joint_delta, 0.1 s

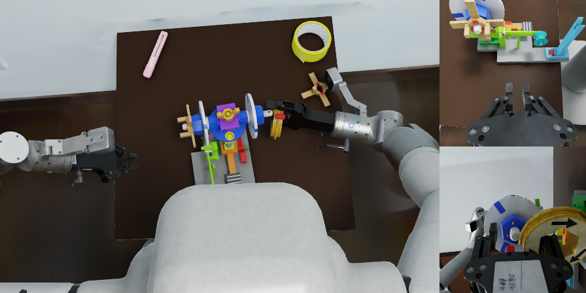R joints 38 29 -87 -30 108 44 75, 421 -106 157, 24 97 -1, -11 2 -99, 50. L joints -13 69 47 -95 -30 -7 -52, 308 201 192, 9 -78 -62, -99 -12 0, 13. Camera 10 23 1291, 28 -1 -96, -3 -100 0

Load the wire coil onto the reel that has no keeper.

R505493490529485506526499 L500500500500500500500501
